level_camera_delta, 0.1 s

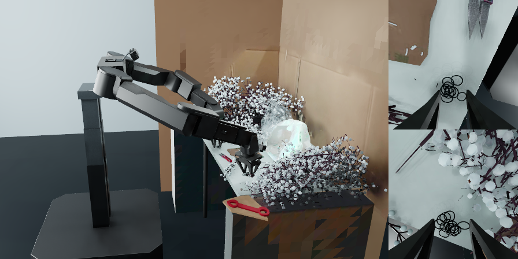R 237 739 1477, 8 99 7, 63 0 -77, 46. L 122 767 1860, 3 100 -6, -88 0 -47, 34. Camera 787, 0 34 94, 100 0 0

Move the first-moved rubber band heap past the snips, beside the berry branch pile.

R496520503498499503496 L499504500501500500496
